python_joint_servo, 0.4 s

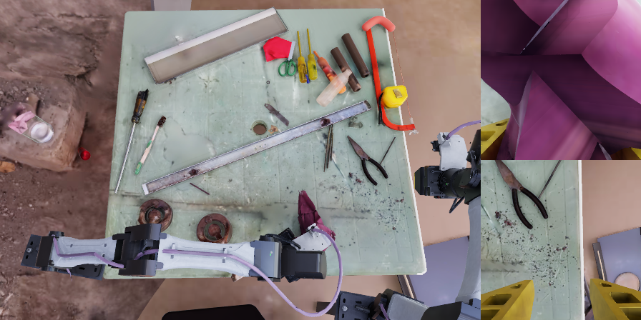R joints -11 81 75 -65 -7 -21, 303 -440 189, 33 5 -94, 18 -98 1, 40. L joints -83 150 133 -51 -16 -32, 115 -180 29, 32 -33 -89, -73 -68 -1, 59. Camera -15 -58 1051, 32 6 -95, 17 -98 0
right.servo_j([-0.195, 1.416, 1.305, -1.139, -0.117, -0.359])
right.gripper.move(0.040)
left.servo_j([-1.452, 2.614, 2.329, -0.890, -0.286, -0.566])
left.gripper.move(0.059)

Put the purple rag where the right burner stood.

right.gripper.move(0.041)
left.servo_j([-1.452, 2.614, 2.329, -0.885, -0.281, -0.566])
left.gripper.move(0.030)
